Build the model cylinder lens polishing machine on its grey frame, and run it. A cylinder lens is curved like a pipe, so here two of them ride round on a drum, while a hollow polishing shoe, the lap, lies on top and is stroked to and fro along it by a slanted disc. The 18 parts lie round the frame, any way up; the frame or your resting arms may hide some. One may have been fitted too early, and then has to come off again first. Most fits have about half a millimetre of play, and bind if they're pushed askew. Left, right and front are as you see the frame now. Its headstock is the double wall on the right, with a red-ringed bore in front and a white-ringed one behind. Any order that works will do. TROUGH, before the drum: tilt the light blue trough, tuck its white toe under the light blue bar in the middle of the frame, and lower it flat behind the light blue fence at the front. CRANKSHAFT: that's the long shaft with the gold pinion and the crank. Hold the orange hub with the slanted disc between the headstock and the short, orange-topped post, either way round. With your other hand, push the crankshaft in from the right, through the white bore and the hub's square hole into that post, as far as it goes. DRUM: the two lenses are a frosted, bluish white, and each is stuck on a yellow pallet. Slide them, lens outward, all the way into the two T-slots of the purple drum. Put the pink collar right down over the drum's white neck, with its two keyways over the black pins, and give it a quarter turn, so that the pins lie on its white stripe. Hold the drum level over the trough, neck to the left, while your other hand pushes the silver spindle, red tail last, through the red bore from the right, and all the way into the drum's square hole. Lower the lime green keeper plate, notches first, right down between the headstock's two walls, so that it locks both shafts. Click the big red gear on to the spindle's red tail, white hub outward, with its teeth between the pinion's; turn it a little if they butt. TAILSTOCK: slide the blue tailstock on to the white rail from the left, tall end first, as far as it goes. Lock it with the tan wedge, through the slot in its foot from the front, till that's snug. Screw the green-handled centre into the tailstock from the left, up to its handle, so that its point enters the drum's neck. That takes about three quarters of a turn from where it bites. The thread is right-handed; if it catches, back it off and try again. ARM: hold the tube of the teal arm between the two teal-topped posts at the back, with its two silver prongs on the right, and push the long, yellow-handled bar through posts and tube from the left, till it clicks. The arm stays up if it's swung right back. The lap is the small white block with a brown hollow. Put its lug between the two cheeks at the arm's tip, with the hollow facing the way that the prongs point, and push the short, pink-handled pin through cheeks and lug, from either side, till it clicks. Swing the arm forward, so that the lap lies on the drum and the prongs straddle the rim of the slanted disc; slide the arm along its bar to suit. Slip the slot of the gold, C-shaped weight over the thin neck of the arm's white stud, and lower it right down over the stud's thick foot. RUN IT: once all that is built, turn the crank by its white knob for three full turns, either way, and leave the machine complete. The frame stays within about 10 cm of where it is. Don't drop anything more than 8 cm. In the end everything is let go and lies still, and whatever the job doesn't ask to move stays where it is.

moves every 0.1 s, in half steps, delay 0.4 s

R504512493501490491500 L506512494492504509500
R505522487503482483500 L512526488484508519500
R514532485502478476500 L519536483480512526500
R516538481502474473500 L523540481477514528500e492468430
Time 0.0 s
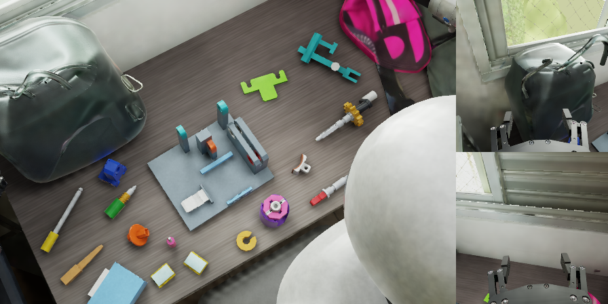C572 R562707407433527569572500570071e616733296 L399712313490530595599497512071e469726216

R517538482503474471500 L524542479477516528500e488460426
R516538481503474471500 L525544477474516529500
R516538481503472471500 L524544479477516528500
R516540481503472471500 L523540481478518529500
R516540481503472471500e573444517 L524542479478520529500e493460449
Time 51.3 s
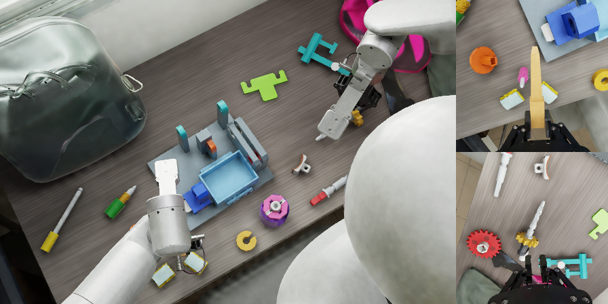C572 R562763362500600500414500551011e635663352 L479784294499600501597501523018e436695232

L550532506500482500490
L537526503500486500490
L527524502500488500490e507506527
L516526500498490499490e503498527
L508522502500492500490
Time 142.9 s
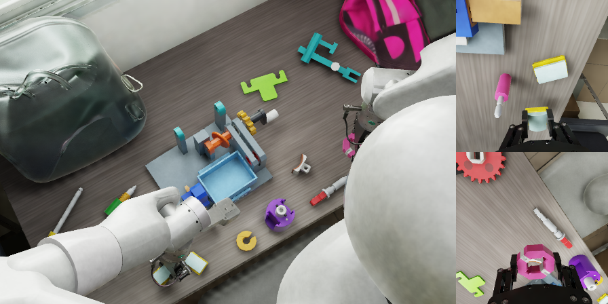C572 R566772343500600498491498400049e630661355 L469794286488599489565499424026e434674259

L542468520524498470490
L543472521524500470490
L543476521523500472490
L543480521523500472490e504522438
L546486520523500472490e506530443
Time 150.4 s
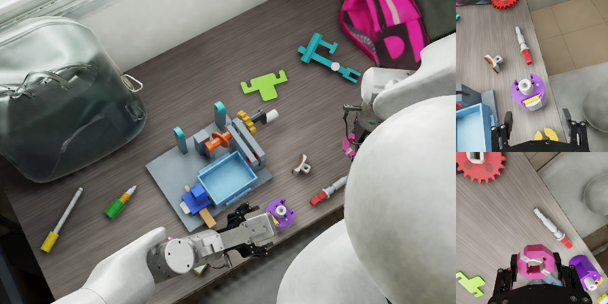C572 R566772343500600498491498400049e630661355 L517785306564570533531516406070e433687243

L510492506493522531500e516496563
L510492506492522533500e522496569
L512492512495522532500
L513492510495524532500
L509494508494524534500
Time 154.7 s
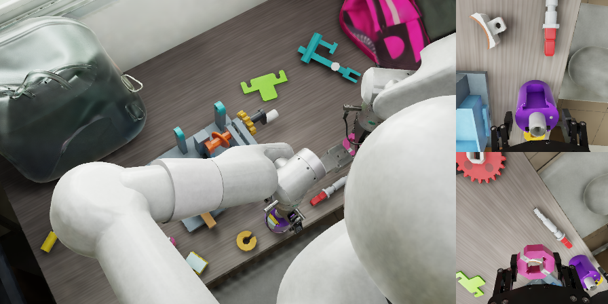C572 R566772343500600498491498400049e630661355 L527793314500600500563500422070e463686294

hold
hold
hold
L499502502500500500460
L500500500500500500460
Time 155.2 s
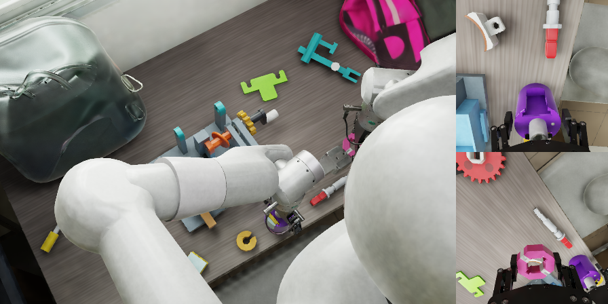C572 R566772343500600498491498400049e630661355 L527795314500600500563500422070e464686295

L500500500500500500460
L500500500500500500460
L500500500500500500460
hold
hold
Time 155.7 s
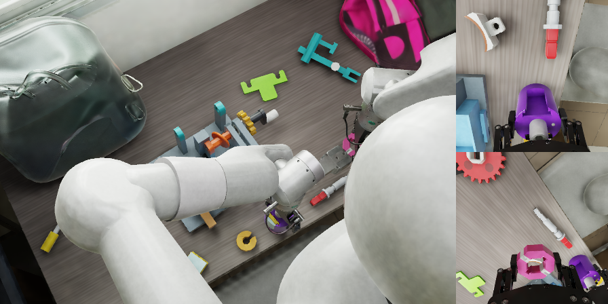C572 R566772343500600498491498400049e630661355 L527795314500600500563500422060e465685295

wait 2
L500500500500544500490
L500500500500588500490
L495500497499606502490
L489500496500608504490
L485500498501606505490e541450524
L485500498501606505490e518478508
L492500498499604502490
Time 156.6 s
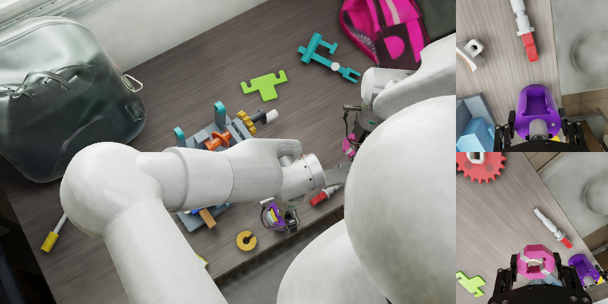C572 R566772343500600498491498400049e630661355 L529795315503600500518500402060e469678299

L492500502501604503490
L491500504501602503490e495502497
L495500501499600502490
L497500501498600499490
L497500501500602500490e495506497
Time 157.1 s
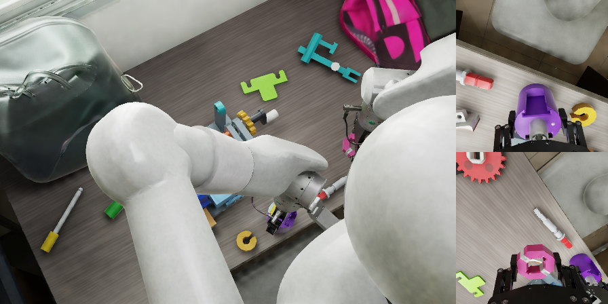C572 R566772343500600498491498400049e630661355 L528795314501600500428500431060e477668304

L496500502502600501490e492510498
L498500499500600500490
L497500498499602502490
L498500503500602500490e497510498
L501500498498556499490e493510496
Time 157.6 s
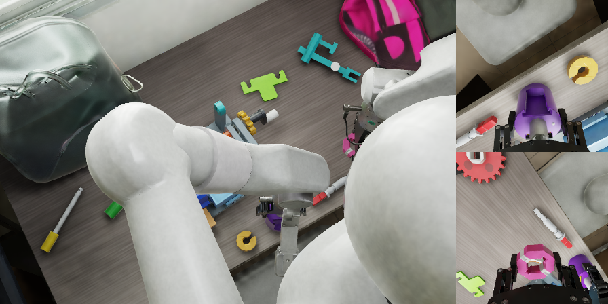C572 R566772343500600498491498400049e630661355 L527795314500600500402500519060e477669304

L499500497499512502490
hold
hold
hold
L500500500500498500514
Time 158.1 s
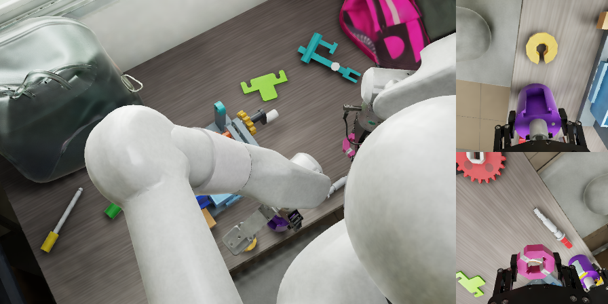C572 R566772343500600498491498400049e630661355 L527795314500600500432500574060e477670304

L500500500500498500511
L500500500500500500510
hold
hold
hold
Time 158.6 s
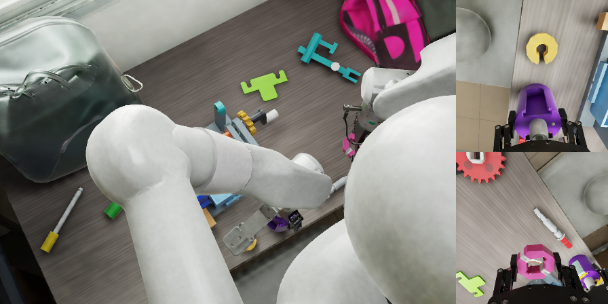C572 R566772343500600498491498400049e630661355 L527795314499600500432500573067e477669304

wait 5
L499472502
L499442502
L495436501500492500500e448484479
L490444497500484500500e436506472
L485464482499470497500
L475476479499464497500
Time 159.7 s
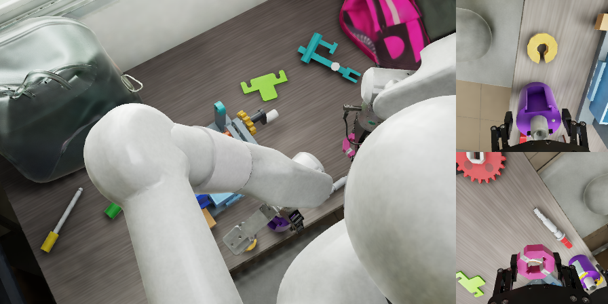C572 R566772343500600498491498400049e630661355 L526788314499600500432499573070e473668302

L466486478501460498500e439520462
L464490479500460500500e437528456
L469496470497458498500
L467496474499460497500
L465498473500460500500
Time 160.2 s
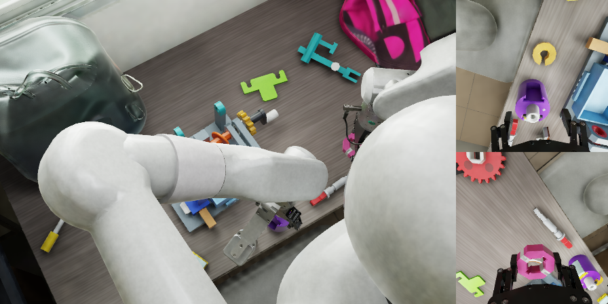C572 R566772343500600498491498400049e630661355 L520781312499600501416499554070e462666297

L463502472499460502500
L465504473498460499500e459520455
L463506472498460499500e456522449
L466506471498460499500
L468506472498460499500
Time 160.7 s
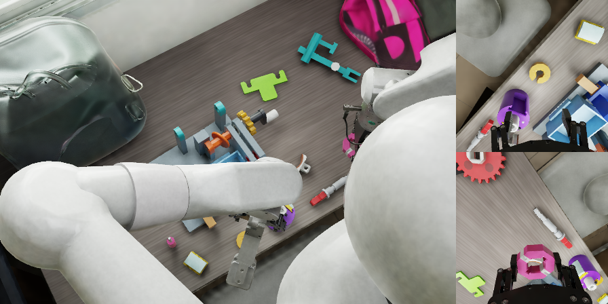C572 R566772343500600498491498400049e630661355 L512780306499600500402499520070e450670287

L465510473500460500500
L463512472500460500500
L464512470498460499500
L466512471498460499500
L466514471498460499500
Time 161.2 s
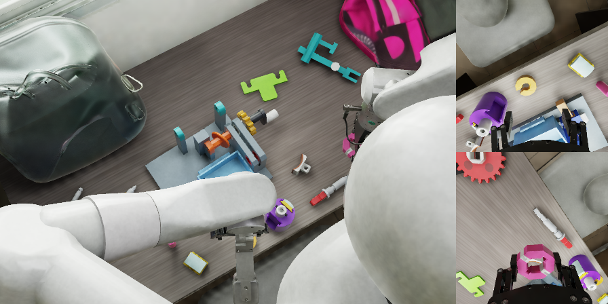C572 R566772343500600498491498400049e630661355 L503782300500600501401500484070e441673276

L468516472498460499500
L467520474497458501500
L470520473498460499500
L482514483498476499500e491516464
L486514485498478499500
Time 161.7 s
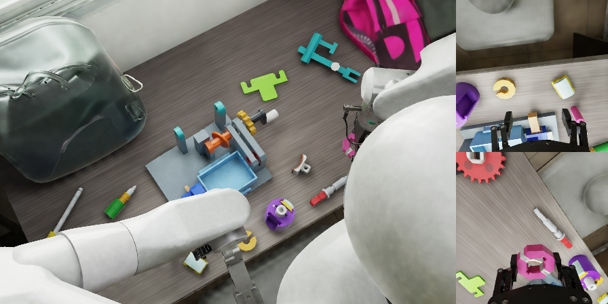C572 R566772343500600498491498400049e630661355 L494785294500600501413500450070e435676264

L485516489500476500500
L482516487498476499500
L489510491498484499500
L492510493500488500500
L496512495500490500500
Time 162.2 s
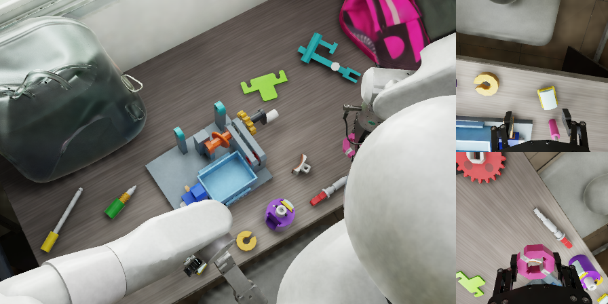C572 R566772343500600498491498400049e630661355 L488789290500600500429500430070e433679256

L494512494500490500500
L494512494500488500500
L494512494498488499500
L496512495498490499500
L497506498
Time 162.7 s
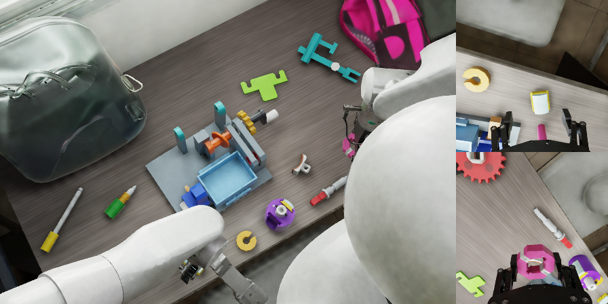C572 R566772343500600498491498400049e630661355 L486792289500600500437501422070e432681253

hold
hold
hold
L499518497500498500470
L499530497500498500470
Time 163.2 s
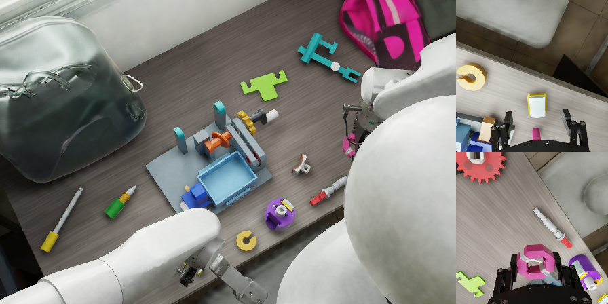C572 R566772343500600498491498400049e630661355 L485794288501600500442500419070e432682251

L500532496499500502479
L499520497499502502495
L499518497
L501518498
L502518497
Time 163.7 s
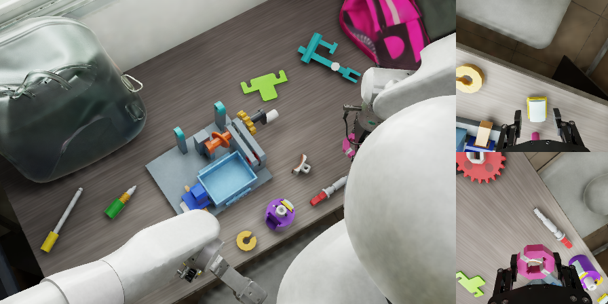C572 R566772343500600498491498400049e630661355 L485798288500600500443500418041e433684252

L501516498
L501514498
L501514498
L501514498
L501508498
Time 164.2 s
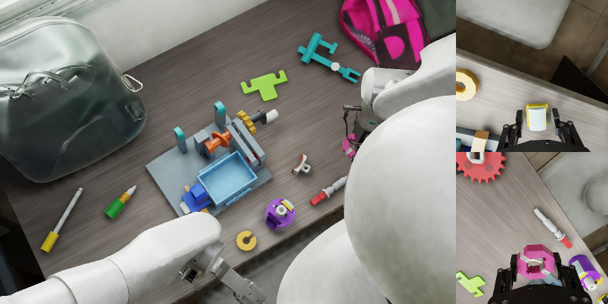C572 R566772343500600498491498400049e630661355 L485802288500600500443500418041e434686254

L501504498
hold
hold
L501500498500500500460
L501500498500500500460
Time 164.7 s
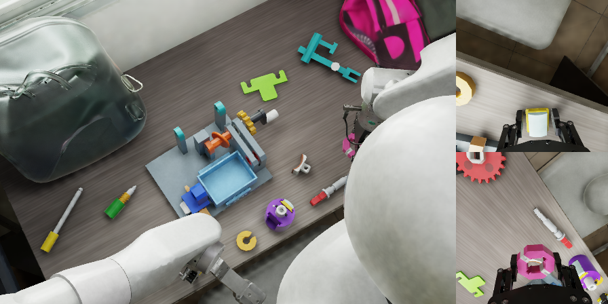C572 R566772343500600498491498400049e630661355 L485804288500600500443500418041e435687254

L501500498500500500472
L501500498500500500475
L501500498500500500475
L501500498498500499475
hold
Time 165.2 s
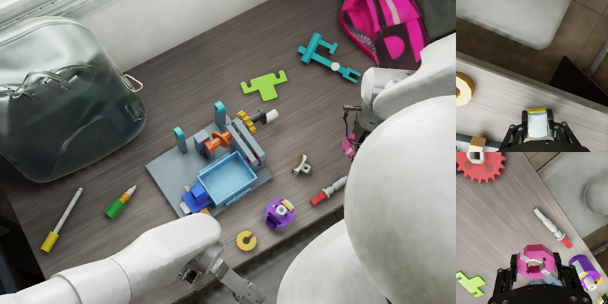C572 R566772343500600498491498400049e630661355 L485804288500600500443500418026e435687254

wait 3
L500472500
L500442500
L504440509504492486490
L506454513506482474490
L505462512507476469490
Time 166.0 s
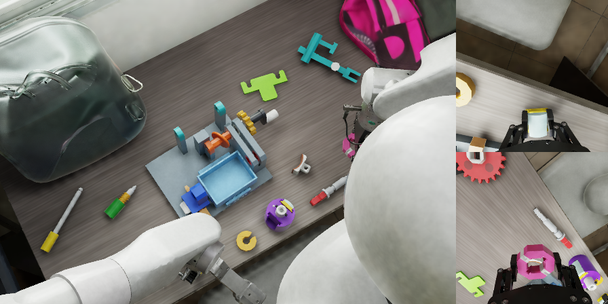C572 R566772343500600498491498400049e630661355 L485803287500600498443499418026e434686252

L509462512505476468490
L511464513505478468490
L510466518505478468490
L510470518504476470490
L513472517504476470490
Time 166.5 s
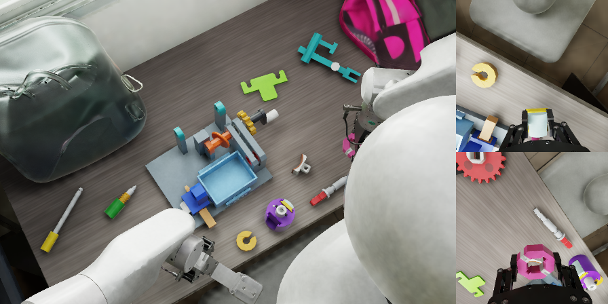C572 R566772343500600498491498400049e630661355 L489791288523597502456512411026e430680241

L519476516505476468490
L520478517505476468490e506508466
L522482518502478469490
L524484519502478469490
L524488519505478468490
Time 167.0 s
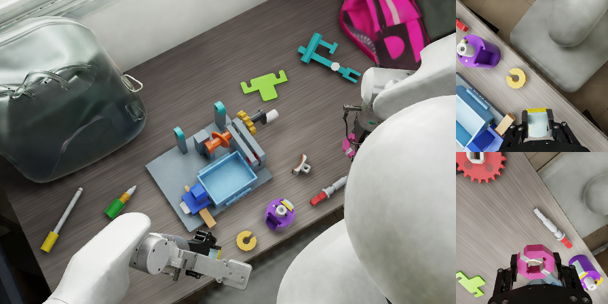C572 R566772343500600498491498400049e630661355 L494783292549586513480525405026e430678231

L525490517505478468490
L526494515502478469490
L529496517502478469490
L531498518503478467490
L531498518503478467490
